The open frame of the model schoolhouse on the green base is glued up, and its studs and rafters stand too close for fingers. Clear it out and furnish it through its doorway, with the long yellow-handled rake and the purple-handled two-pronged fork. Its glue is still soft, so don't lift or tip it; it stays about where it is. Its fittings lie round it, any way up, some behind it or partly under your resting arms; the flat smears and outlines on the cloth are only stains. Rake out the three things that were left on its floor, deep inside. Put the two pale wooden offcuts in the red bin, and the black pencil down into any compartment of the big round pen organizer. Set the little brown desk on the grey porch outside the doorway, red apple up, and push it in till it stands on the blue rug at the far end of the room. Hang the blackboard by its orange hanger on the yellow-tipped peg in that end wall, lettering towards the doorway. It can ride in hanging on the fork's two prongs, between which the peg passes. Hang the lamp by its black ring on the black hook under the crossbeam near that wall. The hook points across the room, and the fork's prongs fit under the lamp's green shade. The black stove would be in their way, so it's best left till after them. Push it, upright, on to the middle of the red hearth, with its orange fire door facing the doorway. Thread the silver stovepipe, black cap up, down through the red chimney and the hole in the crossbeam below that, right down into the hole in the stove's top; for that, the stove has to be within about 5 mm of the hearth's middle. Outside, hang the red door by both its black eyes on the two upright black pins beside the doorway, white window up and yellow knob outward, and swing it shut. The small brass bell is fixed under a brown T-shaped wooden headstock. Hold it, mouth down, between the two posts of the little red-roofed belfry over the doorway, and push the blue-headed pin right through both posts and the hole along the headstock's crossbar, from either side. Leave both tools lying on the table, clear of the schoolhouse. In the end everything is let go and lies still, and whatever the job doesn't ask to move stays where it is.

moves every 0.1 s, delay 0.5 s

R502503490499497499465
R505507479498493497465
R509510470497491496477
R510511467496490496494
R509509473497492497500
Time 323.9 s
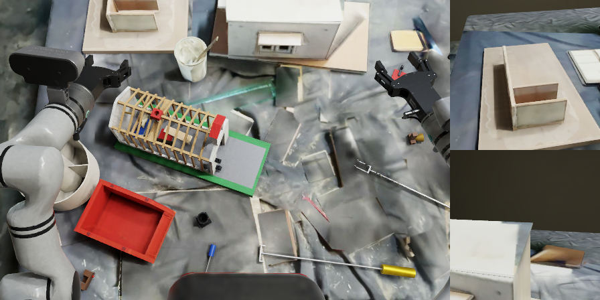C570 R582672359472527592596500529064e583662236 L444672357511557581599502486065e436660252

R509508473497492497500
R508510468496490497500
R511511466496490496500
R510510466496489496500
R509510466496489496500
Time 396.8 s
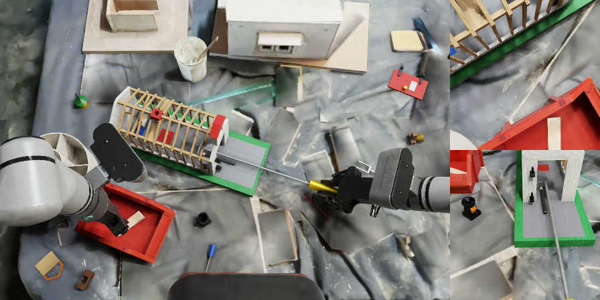C570 R550702303437575522533500594018e607646232 L452687285504600503563500422028e399609267

R507500498
R506501498
R506500498
R507500498
R506500498
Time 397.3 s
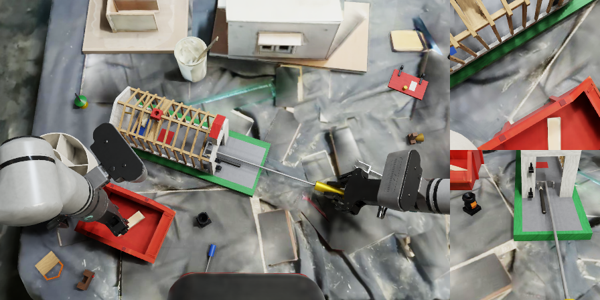C570 R553702302437575522533500594018e608645231 L452687285504600503563500422028e399609267

R506500498
R507500498
R506500498
R506500498
R507500497
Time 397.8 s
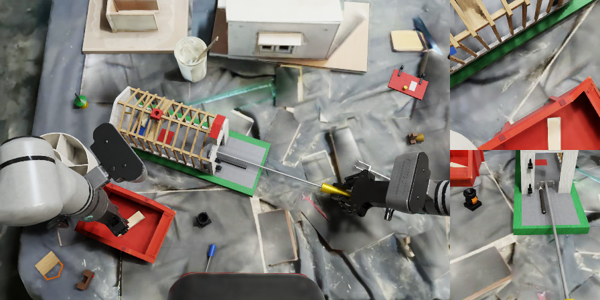C570 R556702301437575522534500594018e609645230 L452687285504600503563500422028e399609267

R506500498
R506500498
R507500498
R507501498
R506500500
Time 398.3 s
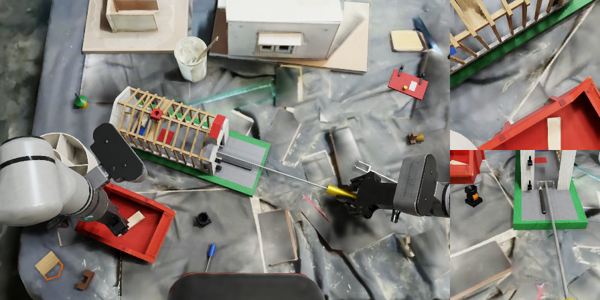C570 R559702300437575522533500594018e610644229 L452687285504600503563500422028e399609267

R507500502
R505500502
R504500503
R505500504
R505499505
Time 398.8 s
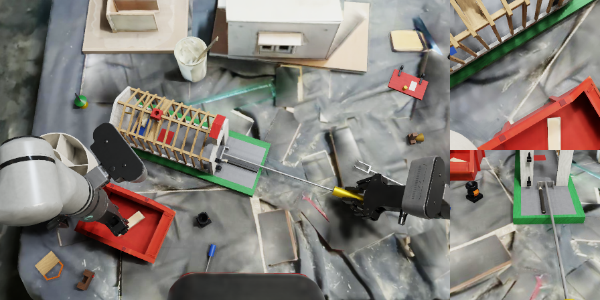C570 R563702299437575522534500594018e610643229 L452687285504600503563500422028e399609267

R505499504
R505499505
R505499504
R505499504
R505500504
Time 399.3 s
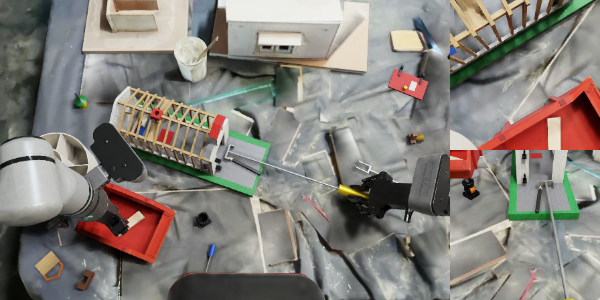C570 R565702301437575522534500594018e611642230 L452687285504600503563500422028e399609267

R504499504
R505499503
R506499504
R505499503
R505499503
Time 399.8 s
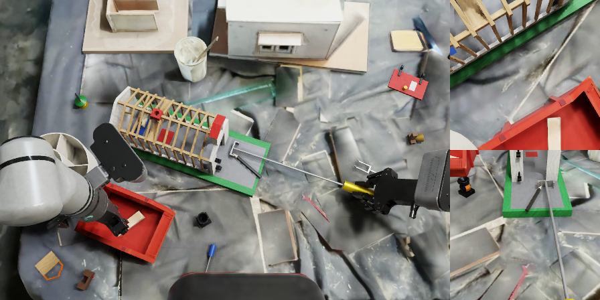C570 R568702303437575522534500594018e611642232 L452687285504600503563500422028e399609267

R506499504
R505499504
R502499502
hold
hold
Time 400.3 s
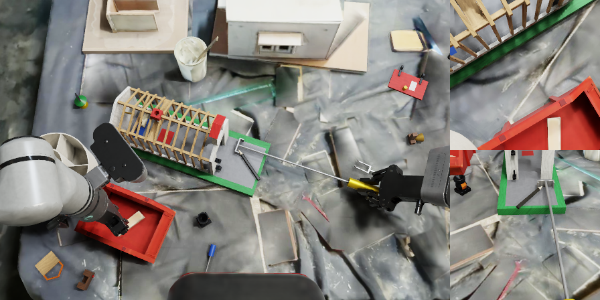C570 R570702304437575522534500594018e612641234 L452687285504600503563500422028e399609267

hold
R498491501 L507500502500497500488
R497484502499501499490 L515500503501493500488
R496485498500506500490 L525500505502489500492
R497489492501510500490 L530501505502487500500
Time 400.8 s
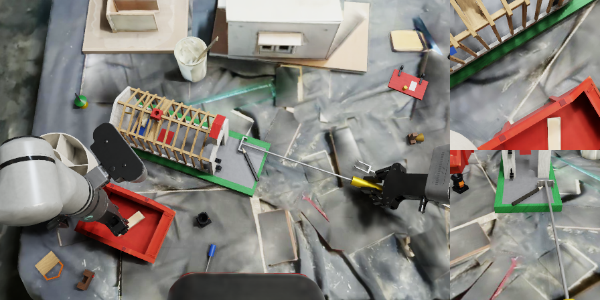C570 R571702305438575522534500594018e612640235 L452687285504600503563500422028e400610268

R498493486500514501490 L535501506502486499500
R497493486501516501490 L537501506502484499500
R499498491501510501490 L524500503501492499500
R498497491501510501490 L524500503502493500500
R497493490501514501490 L530501505502484500500
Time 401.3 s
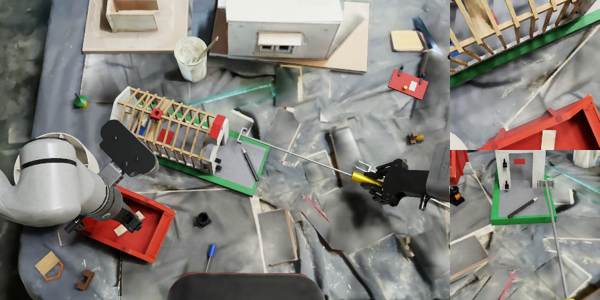C570 R570695303440575529544500590018e612640228 L462688287503600506578502438017e408611275

R498497491500509501490 L524500503501492499500
R501500497 L523500503501492500500
L530501505502485500500
L524500502502493499500e526508506
L522500502502492500500e526508504
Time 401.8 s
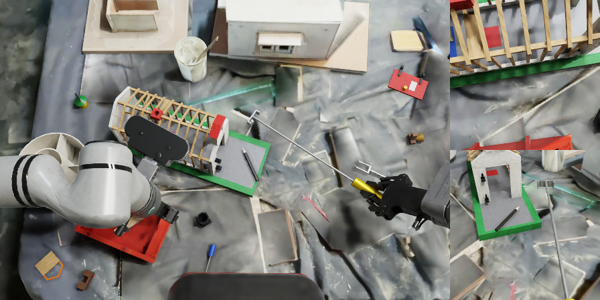C570 R568692299446573542561500579018e610641215 L475688289502600510591502458017e420613282

L530501505502484500500
L524501502501492499500
L522501502501492500500
L529501505502484500500
L523500501502492500500
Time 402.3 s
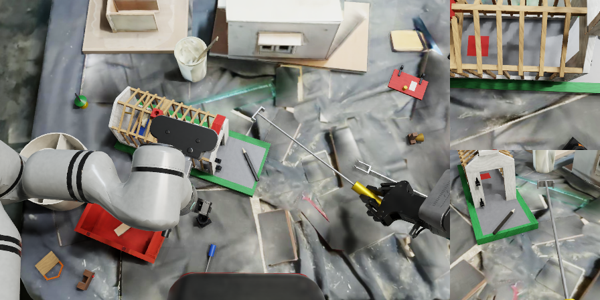C570 R568692298447573543563501577018e609642211 L486688292500599513597503477017e435615287

L523501501501492500500
L530501505502484500500
L524500502501491499500
L521500500501494499500
L522501503501489500500
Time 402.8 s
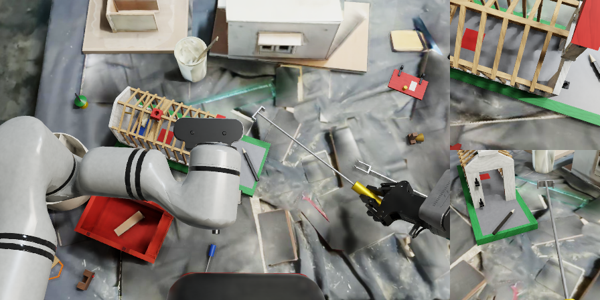C570 R568692298447573543564501577018e609642211 L499688293498599515600502498017e450615287

L525500502502490499500
L515500500501495499500
L511500500501496500500
L512500501501494500500
L513500501501495500500
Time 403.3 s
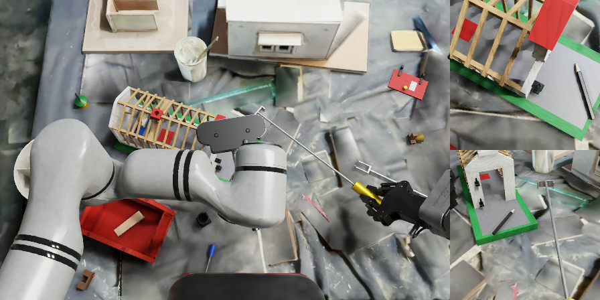C570 R568692298447573543564501577018e609642211 L510688296495599516598502521017e462615286

L511500501500496500500
L510500500500497499500
L509500500501497499500
L508501500501497500500e508491497
L509501500500497500500e509490497
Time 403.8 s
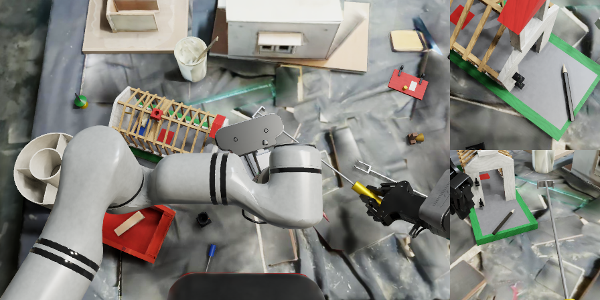C570 R568692298447573543564501577018e609642211 L517688297493598518595501532017e470613283

L506499501
L502499501
hold
hold
hold
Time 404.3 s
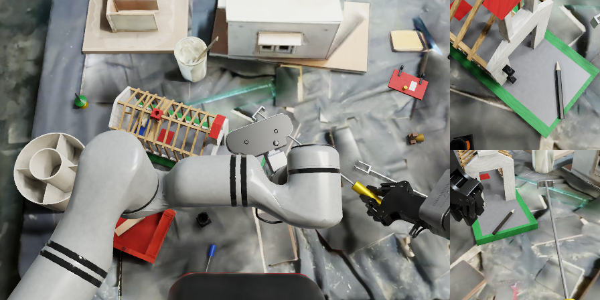C570 R568692298447573543564501577018e609642211 L521689297492598517593500538017e474611282

L498507505
L496514511
L492521517500501500500
L492521517
L493516513
L495514509
L496514508
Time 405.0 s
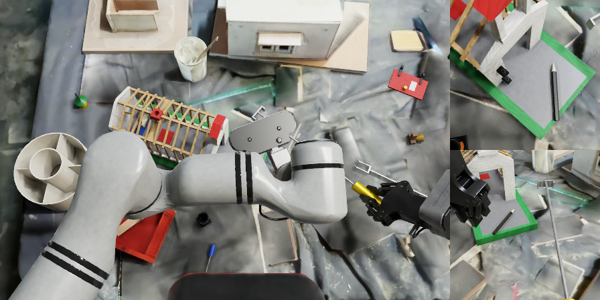C570 R568692298447573543564501577018e609642211 L521691299493598518593500538017e475611282

L496513507e499500501
L497510505e499498501
L499503504
L499503503
L499506502
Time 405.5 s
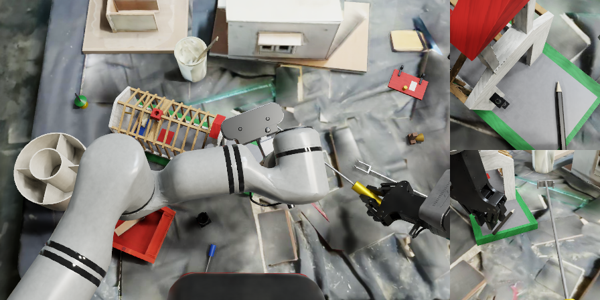C570 R568692298447573543564501577018e609642211 L518699306493598518593500536017e472615282

L499508502
L499508502
L498508502
L499505501
L499503500e500495501
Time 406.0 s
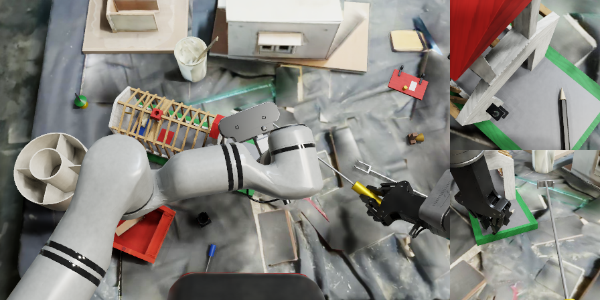C570 R568692298447573543564501577018e609642211 L517702308493598518593500537017e472615282

Le500494501
hold
hold
L500500500
L500502500
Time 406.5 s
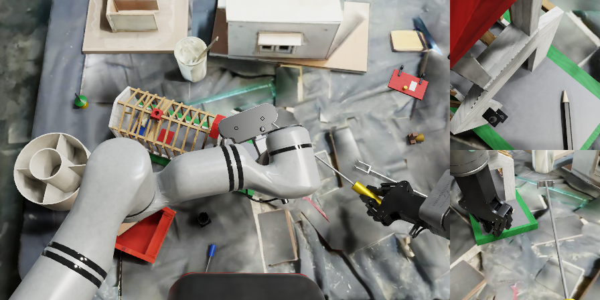C570 R568692298447573543564501577018e609642211 L517706308493598517593501536017e472616282

L499503501
L499504501
L499504500
L500504499
L499505499500501500500
L500500500500500500500
hold
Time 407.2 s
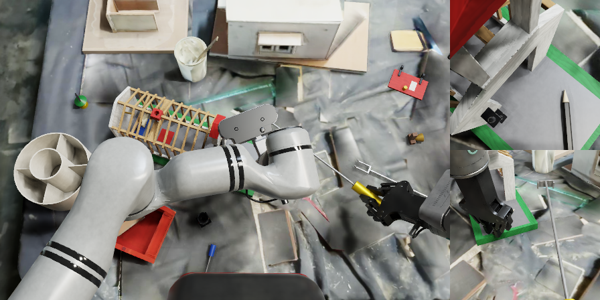C570 R568692298447573543564501577018e609642211 L517706309493598518593500537017e473616282

L500499500
hold
L501501499500501500493
L500501499500501500493
hold
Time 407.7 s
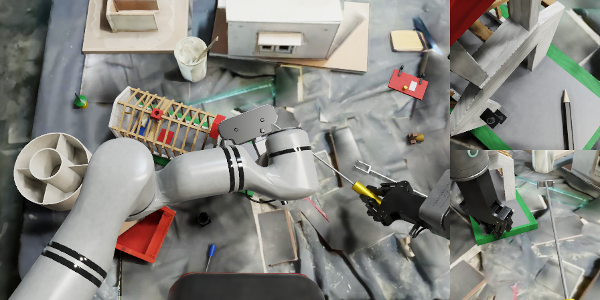C570 R568692298447573543564501577018e609642211 L517706309493598518593500537016e473616282

hold
hold
hold
hold
hold
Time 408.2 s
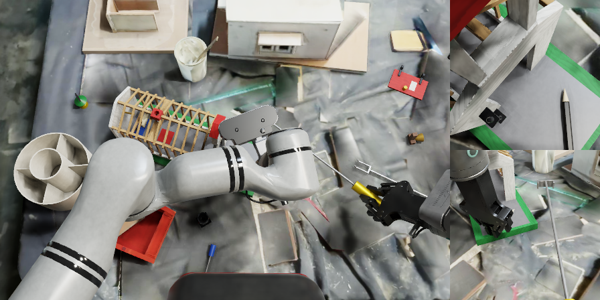C570 R568692298447573543564501577018e609642211 L517706308493598518593500536009e473616282

hold
L500501500500499500491
L500501500500500500491
L500500500500500500495
L501500499500500500495
L501500499500500500495
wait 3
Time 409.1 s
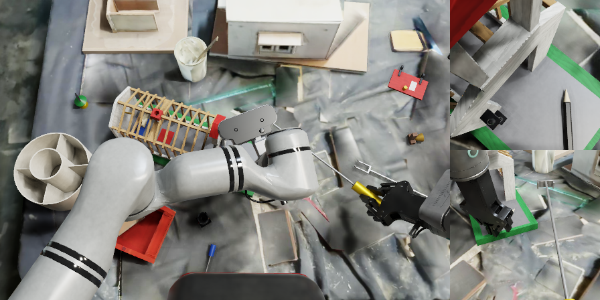C570 R568692298447573543564501577018e609642211 L517706308493598518593500536006e471614283

hold
L500489500
L500477500
L501467500499495495495
L502464499499490492495
L498477501499493495495
R500502499500497500490 L499478499499492493495
R501503499500493499490 L501470495498488489495
R502504498499490499490 L500464498498486488495
R502505498499488499490 L499465498498486488495
R502506498499486499490 L497466498498487488495
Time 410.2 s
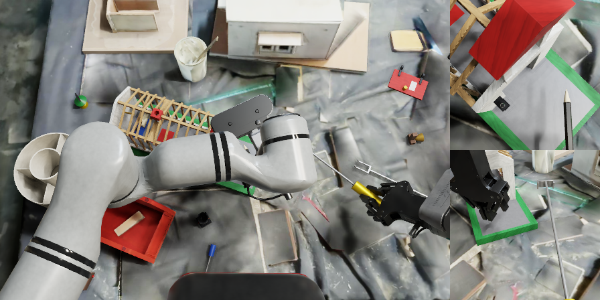C570 R568692298447573543564501577018e609642212 L518693307499599517590494543006e466609285

R501506498499485499490 L494467498498486488495
R499505500499487499490 L489467498498486488495
R496505501499489499490 L484468498498486489495
R490504503500493499490 L478471500498486489495e463503498
R485503505 L475473500498487489495e460506496
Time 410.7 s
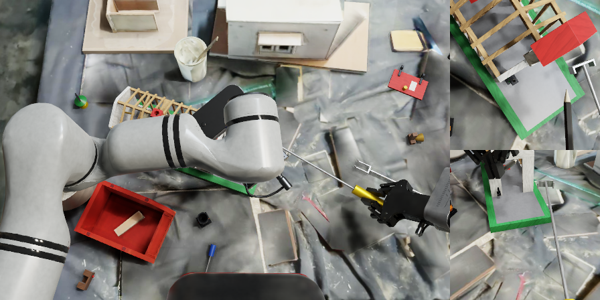C570 R569696297441575530546500589018e612640219 L519675304518597514571477566006e452605288

R488502504 L480484501498491494495
R488501504 L478487502499493495494
R486501505 L473483500499491492494
R485500505 L469484501499490492494
R484499506 L468486501498490493494
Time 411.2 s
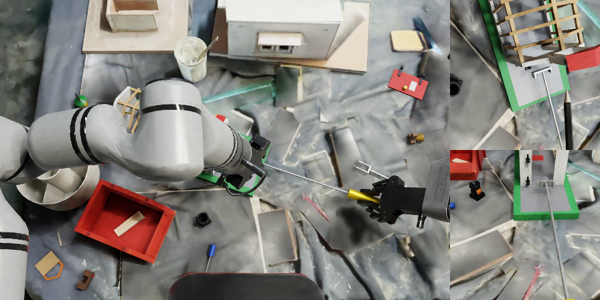C570 R566698298438576522534500594018e613640227 L512660302534593516548468581006e435603288

R483499506 L467485501498490493494
R482500507 L465485502499490493495
R488500505 L476492502499494496494
R484499507 L476493501499494496494
R479500509 L471487500498492494494
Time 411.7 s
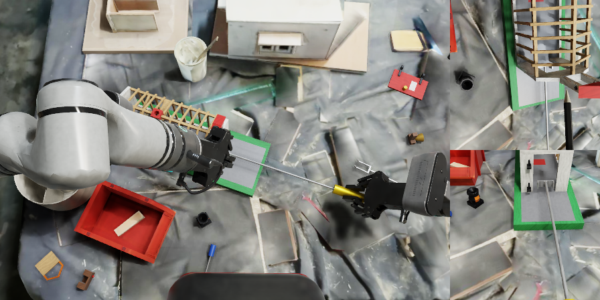C570 R559698300438576522534500594018e611642230 L499651302544588520531465588006e419605282

R474499511 L464486500498490494494
R483499507 L476492500499494496494
R482499508 L476493500499494496494e484508482
R478501510 L471488500498492494494e481510476
R473499511 L465488499498490494494
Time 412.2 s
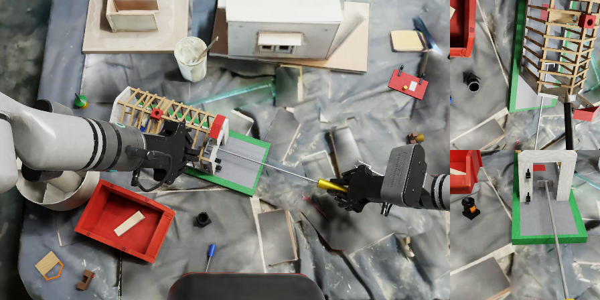C570 R550698304438576522534501594018e609644235 L485644302550583524515464592006e404607273

R483499507 L477493499499493496494
R482499508 L476495499498493495494
R476500511 L469492500498491493494
R472499511 L465494500498490493494
R471499512 L465498499498490492495
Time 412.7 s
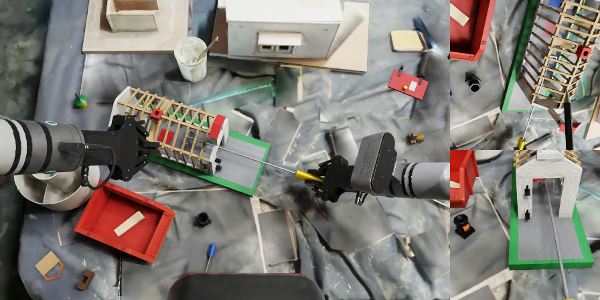C570 R539698308438576522534500594018e605647241 L472638302555578530499465594006e394611260

R469499514 L464502499497489491495
R473499512 L471504498497490493495
R473499511 L472508498498490492495
R470500512 L468512499499489491495
R473498511 L473513499498490492495
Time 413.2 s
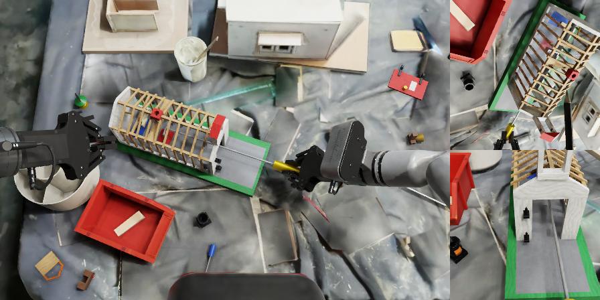C570 R527698314439576522534501594018e599648249 L456634303560571537480468593006e388617247

R487499505 L475515500498490493495
R497500501 L472519500498489492495
L474519500498490492495
L476520500499490492495
L474523500499489492495
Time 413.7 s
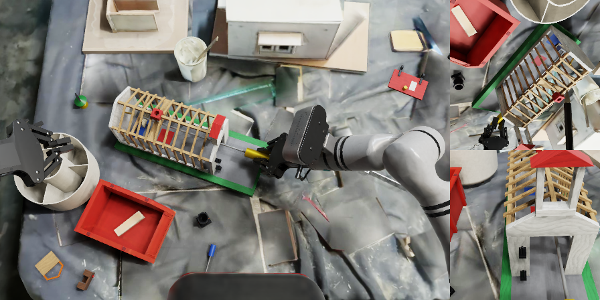C570 R515698319438576522534500594018e593649256 L443638302562564545462474589006e388627233

L474522500498490492495
L475521500499490492495
L473523500499489491495
L475522499498489492495
L475522500499490492495
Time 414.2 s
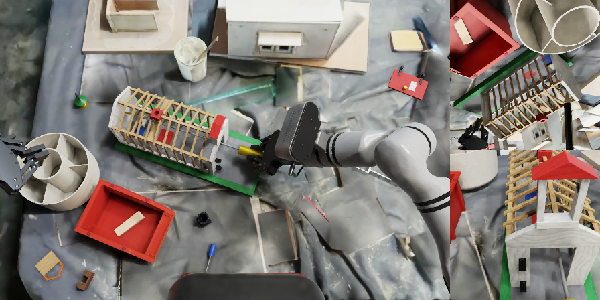C570 R514698320438575522534500594018e591649258 L430648303561556555444481581006e393637223

L473523501499490492495
L476522500498490492495
L482525500499492494495
L486531499500494496495
L493523499499497498495
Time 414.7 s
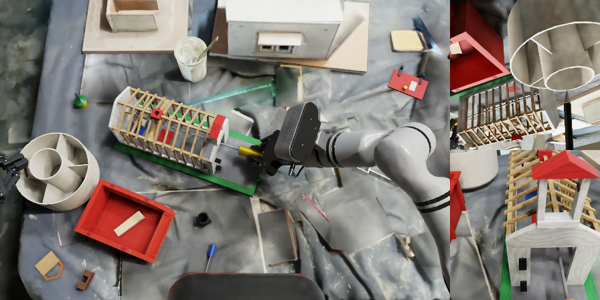C570 R514698320438576522533500594018e591649258 L416660303558548566428493569006e399645215

L498520499
L499520500
L500520500
L500511501
L500509500
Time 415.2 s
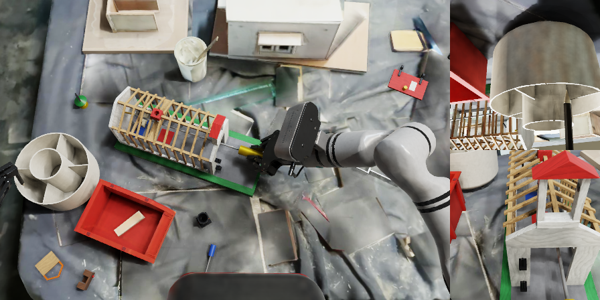C570 R514698320438576522533500594018e591649258 L409671303555544571421500561006e403648214

L500510500
L500511500
L500509501
L500508500
L500508500
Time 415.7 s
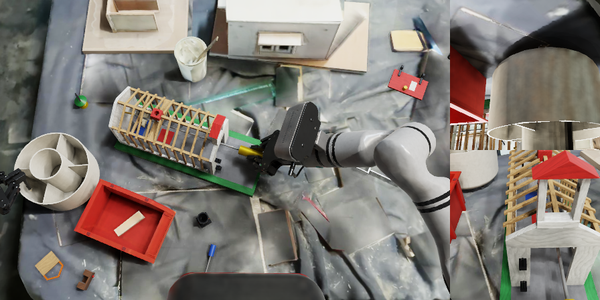C570 R514698320438576522533500594018e591649258 L409679303555544571421500561006e405650214

L500508500
L500506500
L500503500
hold
hold
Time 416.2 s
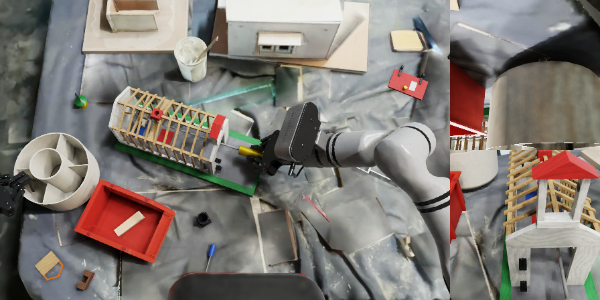C570 R514698320438576522533500594018e591649258 L409684303555544571421500561006e406651215

hold
L500501500500500500514
L500501500500500500511
L500500500500500500508
hold
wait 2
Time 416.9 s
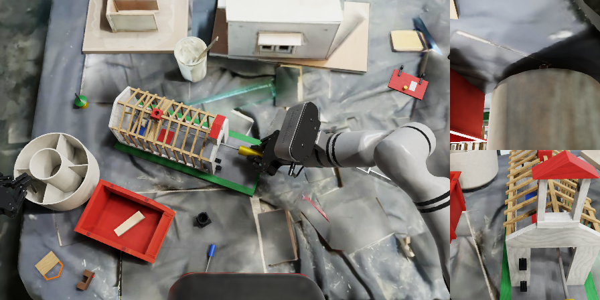C570 R514698320438576522533500594018e591649258 L409685303555544571421500561008e406651215

hold
hold
hold
hold
R498503500500502500490 L494494493
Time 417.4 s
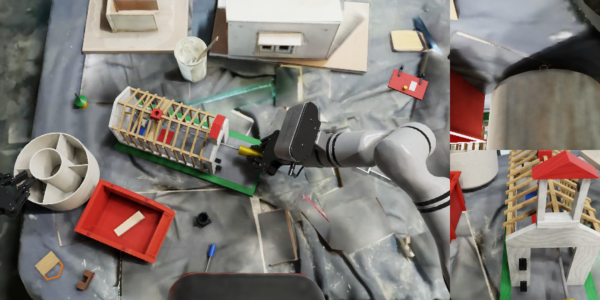C570 R514698320438576522533500594018e591650258 L409685303555544571421500561016e406651214

R497506501 L489488486
R498507500 L484480480499499501500
R500508501 L485475479497499502500
R500506500 L490482486498499502500
R500505500 L502480496494499505500
R500506500 L512473501489498508500
R501506500 L509477502492500509500
R506504497 L511480500492499508500
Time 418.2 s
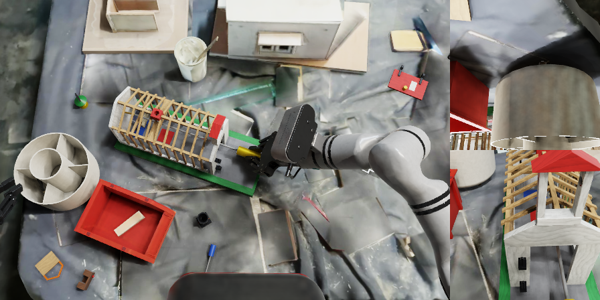C570 R513701320439576523535500594018e590651257 L404677297554546570420501561016e403648212

R512502495 L517476500489497507500
R514501495 L517476500491499508500
R516500495 L519477500492500508500
R518500493 L523477498490499507500
R520501493 L524476497490499508500
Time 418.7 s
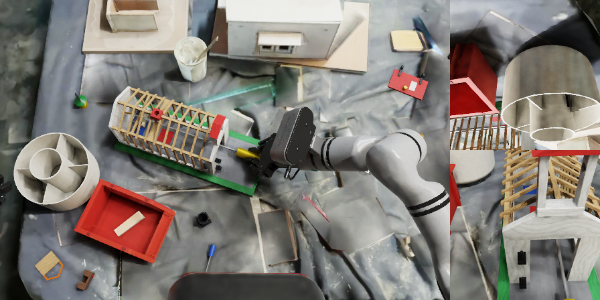C570 R514703319438575523535500594018e591651255 L410665297546563563417503556016e397640210

R522501492499499499490 L526482497489499509500
R525500491 L530488497487499510500
R519500494 L521492499492501508500
R519501492 L518502498491500509500
R522500490 L526511496486497509500e543345509
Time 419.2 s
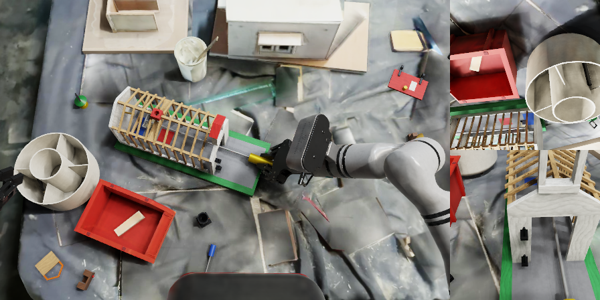C570 R521703316438575523535500594018e594651251 L420654296536576553414504552016e389624214

R518501492 L519513495487497508500e547378520
R516500493 L517520496487497509500e576390541
R518499491 L520524497487498510500
R519500491 L517521500489497509500e581447553
R517500491 L516527497488496508500
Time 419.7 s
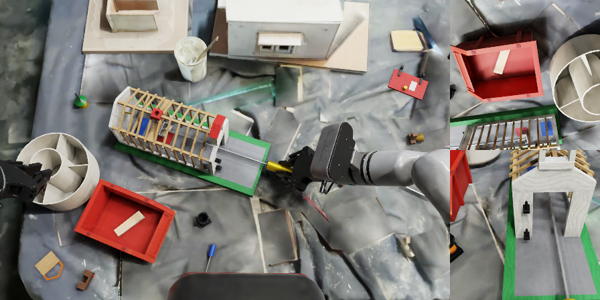C570 R531703312439576521534501594018e599650246 L434651296527588539414504551016e390585220

R518500491 L518528496488498508500
R517500491 L517526496489499507500
R511500494 L510517497493499505500
R509500496 L509514497494499504500e532504520
R510500497 L511514498494500503500e533505519
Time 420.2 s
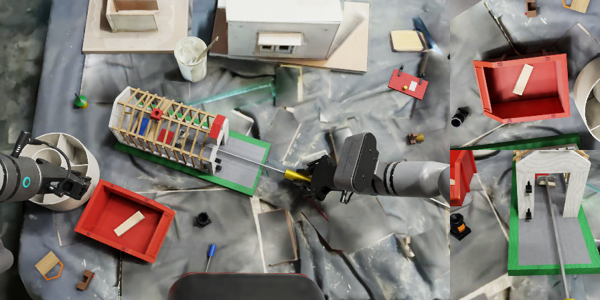C570 R539703308439576521534501594018e603649240 L446661295514597522411502546016e422546239

R510500497 L509513497494499503500
R508500497 L507511497495499503500
R507500497 L507509498496500502500
R506500498 L505508498497500502500
R505500498 L504507498497499502500e518505506
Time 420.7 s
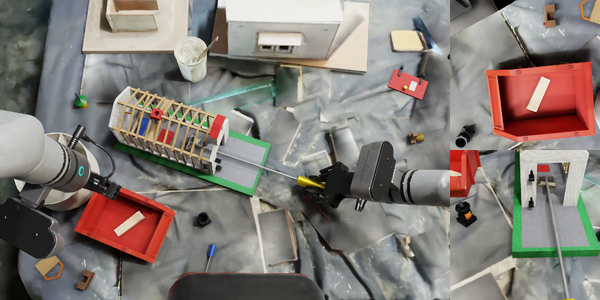C570 R545703305439576522534501594018e606647236 L453670295505600508411501545016e441547255

R505500498 L505506498497500501500e519505506
R506500498 L505506499498500501500
R505500499 L504505499498499502500
R503500499 L503503499
L502501498
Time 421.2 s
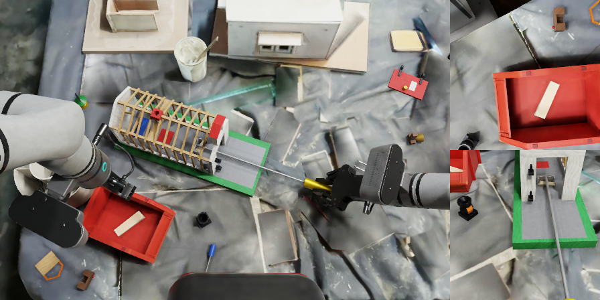C570 R548703304439576522534501594018e606647234 L456674294502600503410500544016e449549260

L501501499
hold
hold
hold
hold
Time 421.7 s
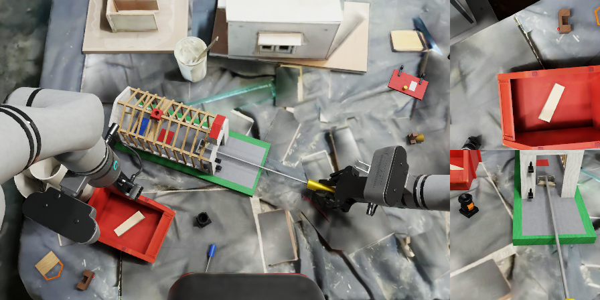C570 R549703303439576522534501594018e607646234 L458676294500600500410500543016e454551262

hold
R503499499
R506498498
R506499498500499499490
R506500498
R506499498
R505499499499500499490
R506499498
R506499499
R506500499
